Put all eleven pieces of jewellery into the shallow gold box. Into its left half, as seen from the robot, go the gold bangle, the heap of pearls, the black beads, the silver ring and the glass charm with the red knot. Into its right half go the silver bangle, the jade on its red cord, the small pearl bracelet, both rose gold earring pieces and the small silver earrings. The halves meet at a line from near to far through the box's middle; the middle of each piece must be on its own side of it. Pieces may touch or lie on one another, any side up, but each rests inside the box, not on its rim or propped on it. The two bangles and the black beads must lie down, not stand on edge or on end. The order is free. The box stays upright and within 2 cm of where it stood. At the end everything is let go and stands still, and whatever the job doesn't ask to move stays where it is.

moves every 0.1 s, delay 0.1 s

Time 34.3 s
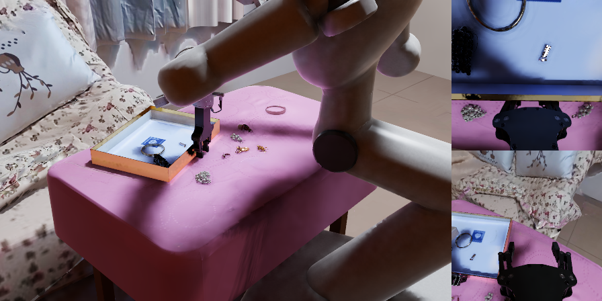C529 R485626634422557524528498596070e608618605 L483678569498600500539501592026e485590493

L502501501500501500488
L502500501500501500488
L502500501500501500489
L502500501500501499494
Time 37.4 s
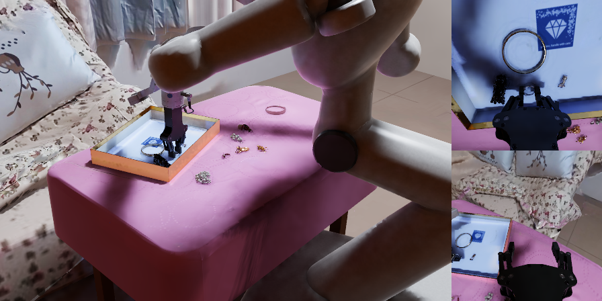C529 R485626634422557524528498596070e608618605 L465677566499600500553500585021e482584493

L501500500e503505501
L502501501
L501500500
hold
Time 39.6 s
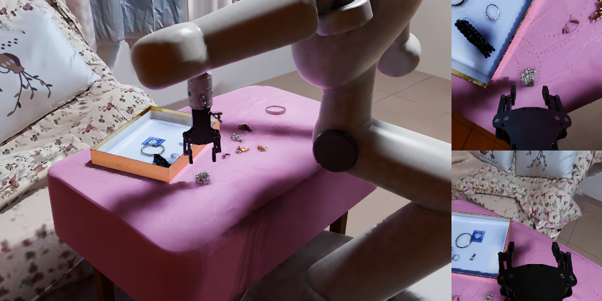C529 R485626634422557524528498596070e608618605 L484665537500600499599500515050e478574465

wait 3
L500513500
L500526499
L504530499
L504528501e497499511
L503519502e494490513
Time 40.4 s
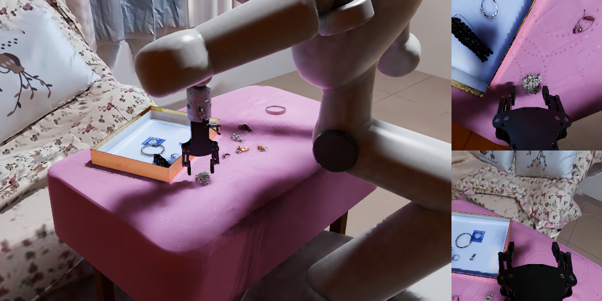C529 R485626634422557524528498596070e608618605 L485675536501600499599499515050e478576466

L497508502
L498502503501500501494
L500501503501500501494
L500501503501500500488e495488507
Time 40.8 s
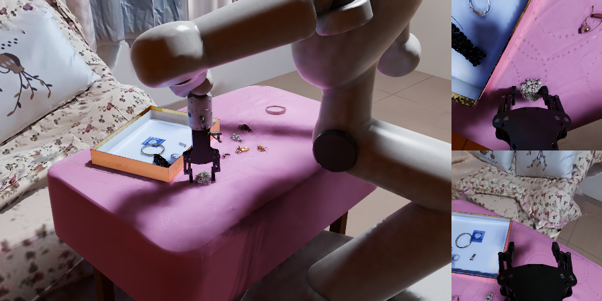C529 R485626634422557524528498596070e608618605 L484677536500600498599500515045e477573469

L501501503501500500488e495488507
L499499503501500501488
L500500503501500500488
L500500503501499500488
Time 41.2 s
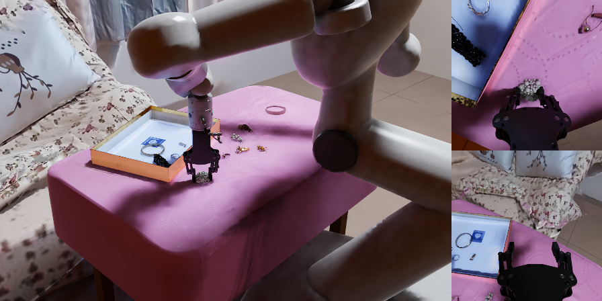C529 R485626634422557524528498596070e608618605 L484678536500600499599500514032e476571470

L499500503501499500488
L500500503501500500494
L500500503501500500494
L500500503501499500494
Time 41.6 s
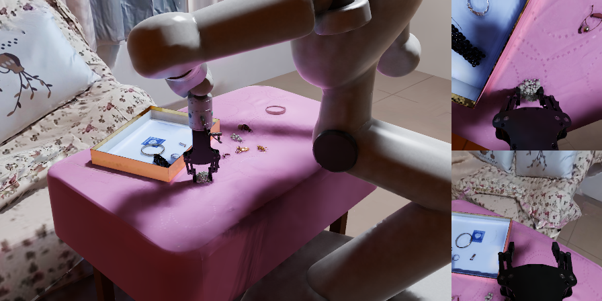C529 R485626634422557524528498596070e608618605 L484678536500600499599500514032e476571470

L500500503501499501504
L500500503
L501500503
L501500503
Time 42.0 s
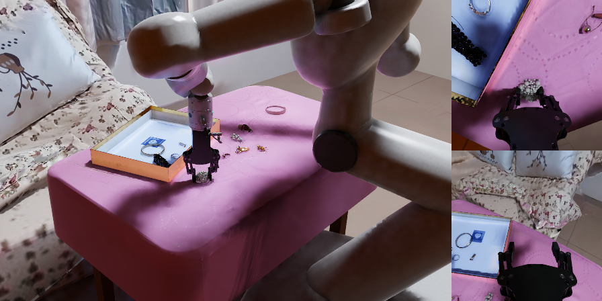C529 R485626634422557524528498596070e608618605 L484678536499600499599501515032e476571470

L501500503
L500486503
L500472503
L480464511502502500500
L464463518502505500500e492463510
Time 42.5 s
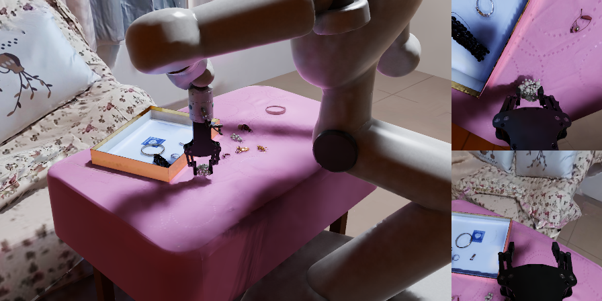C529 R485626634422557524528498596070e608618605 L483669538501600500599499513032e475566471

L446476525503505502500e492466523
L437490529503507504500
L439498529503507502500
L440498530503508502500
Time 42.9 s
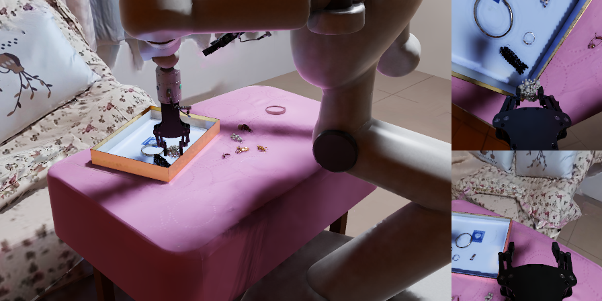C529 R485626634422557524528498596070e608618605 L460664547501600503600499503032e473557481

L439502529502508503500
L441507529502508503500
L454519524502508502500
L467530518502507501500
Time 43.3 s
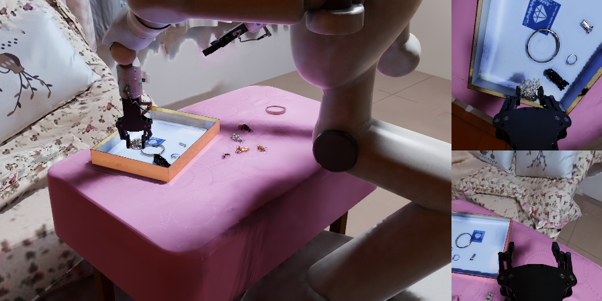C529 R485626634422557524528498596070e608618605 L436666558498600506600502492032e475558497

L486531509501504500500
L499527504e510529509
L503516503e504517501
L507507505
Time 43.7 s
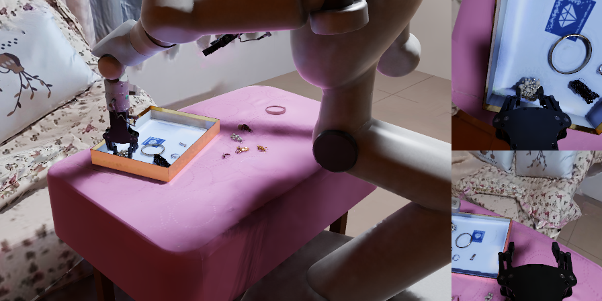C529 R485626634422557524528498596070e608618605 L432676559498600506599503489032e479568505

L503501504
L502500503
L501500503
L500500503
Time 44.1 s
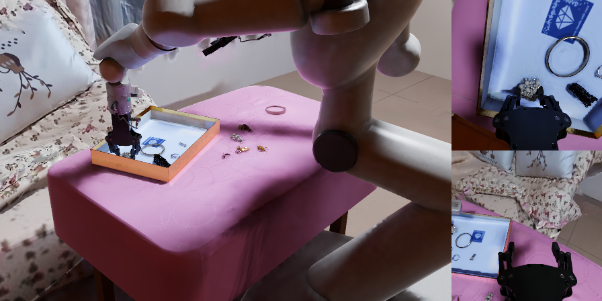C529 R485626634422557524528498596070e608618605 L433676559499600506599502488032e480569505

L500500503
L502500503
L503500504
L501500503
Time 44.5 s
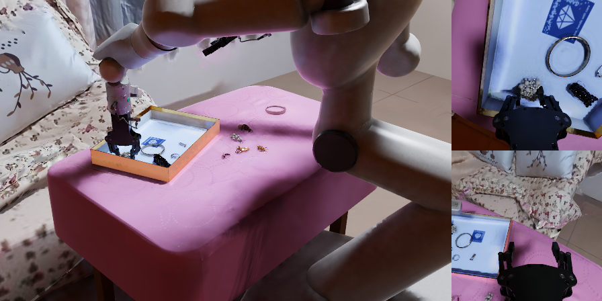C529 R485626634422557524528498596070e608618605 L433676559499600506599502488032e480569505

L500500503
L500500503
L501500503
L502500503
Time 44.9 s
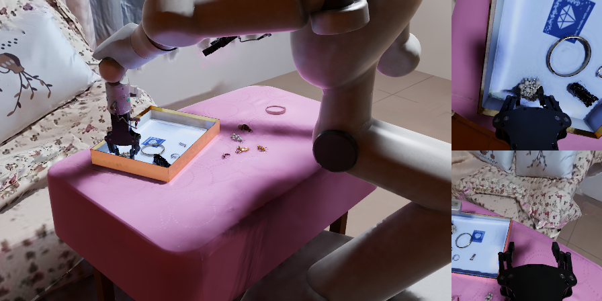C529 R485626634422557524528498596070e608618605 L432676559498600506599502489032e480569505

L502500503
L501499503501502500518
L500498503502502500518
L504484503501502501513
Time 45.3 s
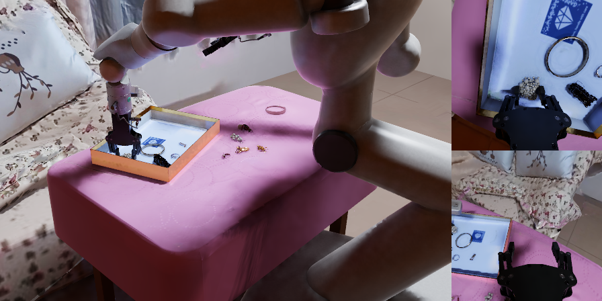C529 R485626634422557524528498596070e608618605 L433676560499600507599502487047e479567504

L507470502
L526466504500504500488
L544472505500506500494
L558483506499508499488e493487477
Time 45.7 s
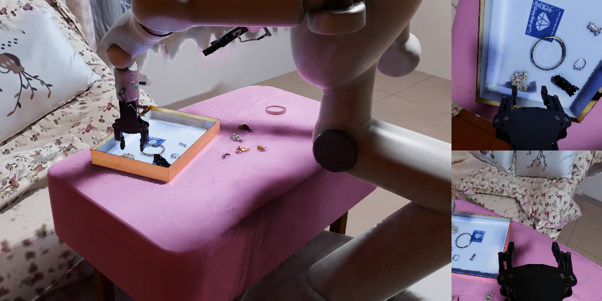C529 R485626634422557524528498596070e608618605 L444665560498600506598503482041e475559497

L560491505499510500491e496497484
L563498506499510499493
L563500504498510499500
L563500505498510499500
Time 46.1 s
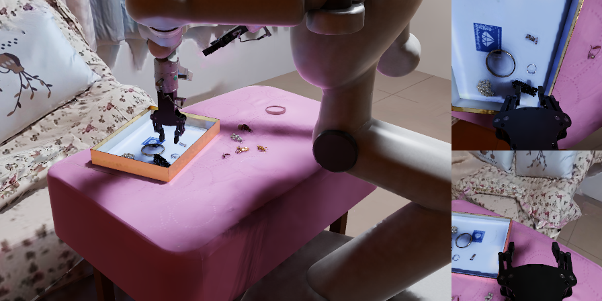C529 R485626634422557524528498596070e608618605 L465663561498600503596503471033e474557492

L565502505498510498500
L561505506499510498500
L556508505499508498500
L540512503499505498500e505506516
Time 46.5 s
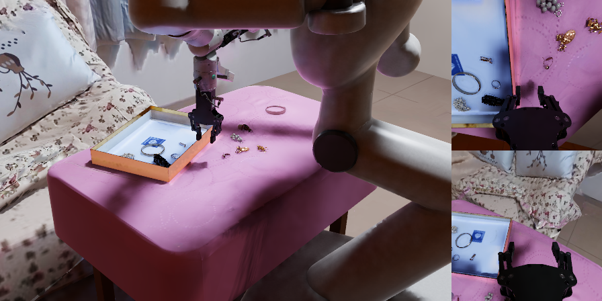C529 R485626634422557524528498596070e608618605 L491664563498600500590502457033e475561495

L527515503500503498500e504501516
L509508503
L504503503
L503501503
